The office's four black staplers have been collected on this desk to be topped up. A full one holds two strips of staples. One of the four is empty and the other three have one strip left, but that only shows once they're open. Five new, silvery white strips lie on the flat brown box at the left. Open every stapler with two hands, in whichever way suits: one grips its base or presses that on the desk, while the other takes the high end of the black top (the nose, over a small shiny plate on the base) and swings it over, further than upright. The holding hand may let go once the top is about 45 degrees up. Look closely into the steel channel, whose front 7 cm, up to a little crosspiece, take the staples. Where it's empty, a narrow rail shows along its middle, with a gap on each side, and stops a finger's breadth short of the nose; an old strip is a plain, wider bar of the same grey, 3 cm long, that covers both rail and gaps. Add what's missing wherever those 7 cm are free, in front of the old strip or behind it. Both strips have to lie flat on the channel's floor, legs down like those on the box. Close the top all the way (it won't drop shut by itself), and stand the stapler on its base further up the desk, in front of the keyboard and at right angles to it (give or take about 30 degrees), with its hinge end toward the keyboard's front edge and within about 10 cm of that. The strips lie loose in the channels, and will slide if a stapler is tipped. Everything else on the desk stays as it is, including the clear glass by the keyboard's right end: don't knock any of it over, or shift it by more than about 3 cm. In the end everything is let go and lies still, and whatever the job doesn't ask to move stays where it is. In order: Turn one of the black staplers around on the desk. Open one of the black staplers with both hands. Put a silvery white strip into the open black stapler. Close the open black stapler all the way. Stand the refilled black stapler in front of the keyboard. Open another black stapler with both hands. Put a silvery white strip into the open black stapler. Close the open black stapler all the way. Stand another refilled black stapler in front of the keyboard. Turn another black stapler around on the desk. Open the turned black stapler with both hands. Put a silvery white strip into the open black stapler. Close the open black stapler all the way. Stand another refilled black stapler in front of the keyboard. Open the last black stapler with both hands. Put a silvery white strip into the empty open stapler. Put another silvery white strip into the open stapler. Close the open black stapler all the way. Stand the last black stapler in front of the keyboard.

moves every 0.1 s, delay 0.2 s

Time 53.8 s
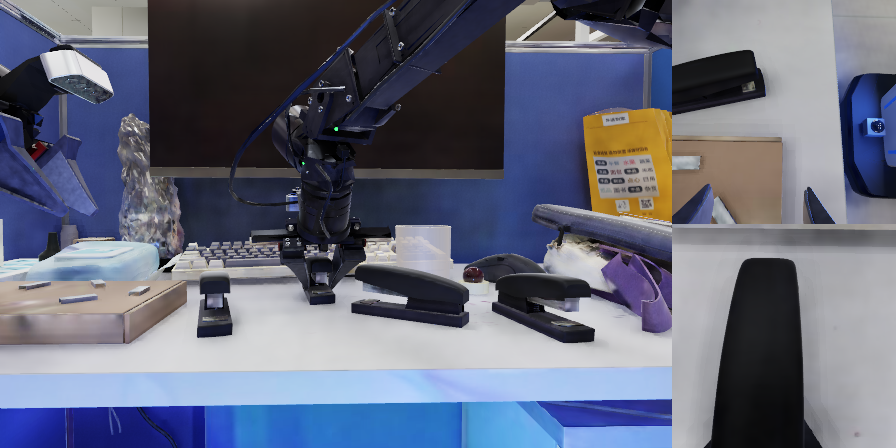C502 R492529392490583554598500519032 L444502346570571502504500400046

hold
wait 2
R500489498
R500478497
R500464495
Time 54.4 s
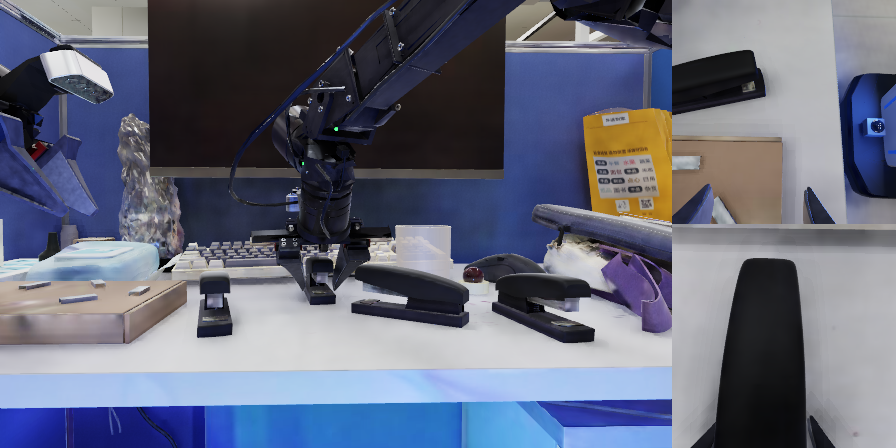C502 R493529391490584554598499519040 L444502346570571502504500400046

R500452494
R495452476501499501500
R489458458501499501500
R479472445504497502507
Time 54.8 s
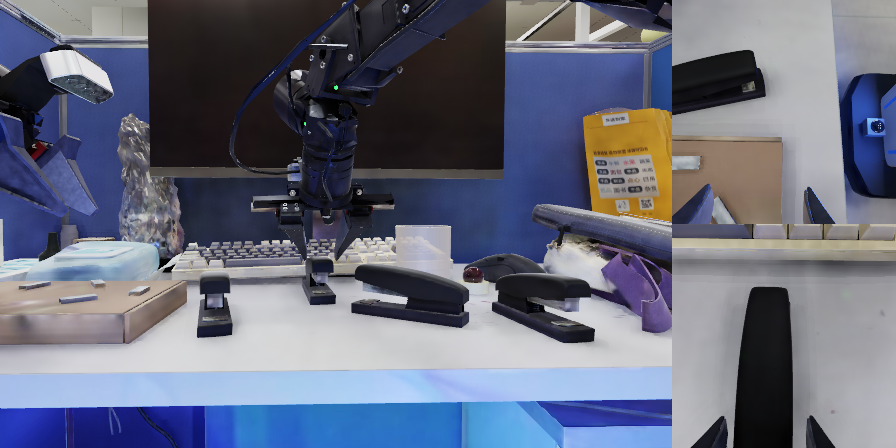C502 R493514388490583554598499519040 L444502346570571502504500400046

R474482442507496503507
R473491444509496504508
R473493446509497504505
R472497447509498504506
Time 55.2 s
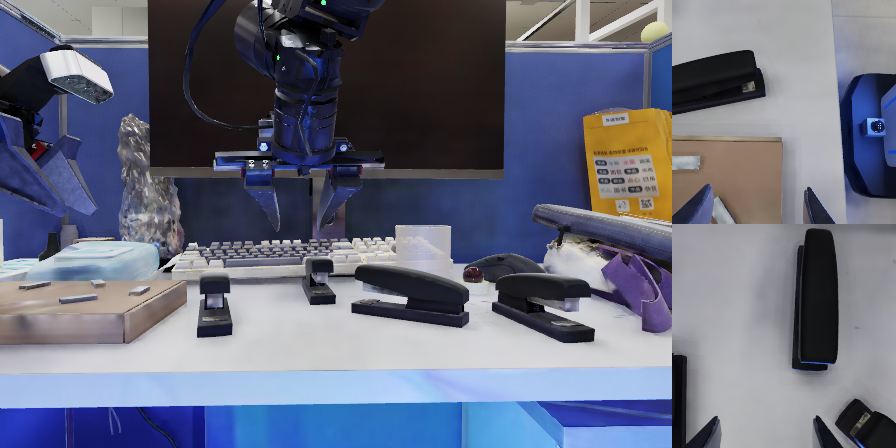C502 R485508365486581557597498525048 L444502346570571502504500400046

R471502447509498504500
R476506462507499504506
R481508477505500503500
R492503493504501503500
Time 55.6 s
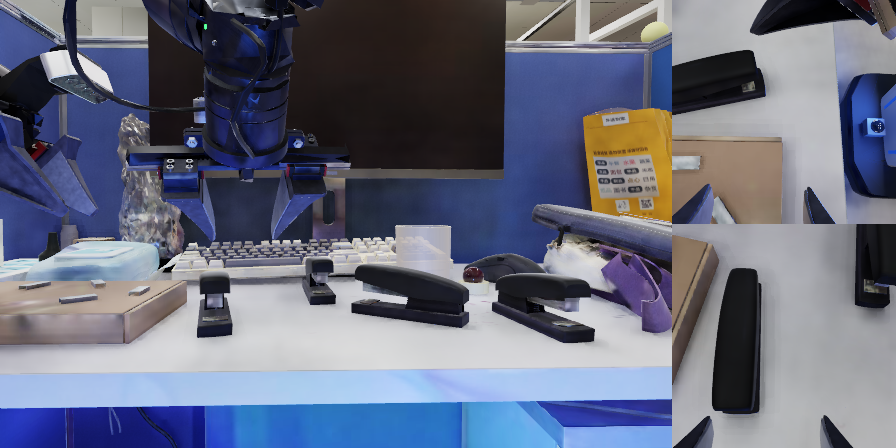C502 R474510343481575563595498531056 L444502346570571502504500400046

R498501500502501501500
hold
hold
hold
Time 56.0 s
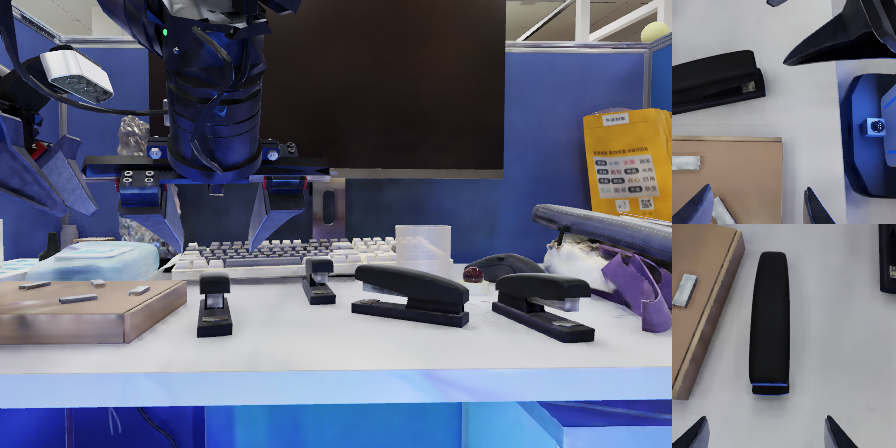C502 R472511342480573565595499530057 L444502346570571502504500400046

hold
R497509509501501500496
R494518518
R492524522500500500493
R492523523500499500495
